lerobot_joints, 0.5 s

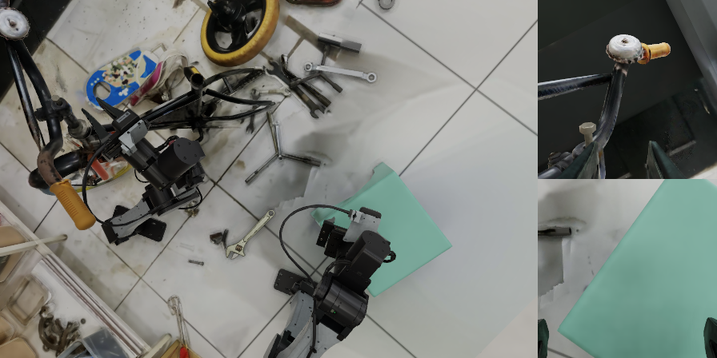R joints -12 78 98 -85 -5 -12, 274 -352 295, 44 0 -90, 3 -100 1, 98. L joints 137 23 143 -58 66 -32, 346 199 525, 48 80 37, 85 -30 -44, 30. Camera 365 -247 1096, -6 15 -99, 32 -93 -16
{"right_j1.pos": -11.7, "right_j2.pos": 77.9, "right_j3.pos": 98.1, "right_j4.pos": -84.9, "right_j5.pos": -5.4, "right_j6.pos": -12.2, "right_grip.pos": 100, "left_j1.pos": 137.2, "left_j2.pos": 22.7, "left_j3.pos": 142.6, "left_j4.pos": -57.7, "left_j5.pos": 65.5, "left_j6.pos": -31.8, "left_grip.pos": 31}

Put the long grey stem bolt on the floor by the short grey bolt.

{"right_j1.pos": -11.7, "right_j2.pos": 77.9, "right_j3.pos": 98.1, "right_j4.pos": -84.9, "right_j5.pos": -5.4, "right_j6.pos": -12.2, "right_grip.pos": 100, "left_j1.pos": 140.9, "left_j2.pos": 26.6, "left_j3.pos": 145.3, "left_j4.pos": -59.3, "left_j5.pos": 65.7, "left_j6.pos": -30.5, "left_grip.pos": 31}
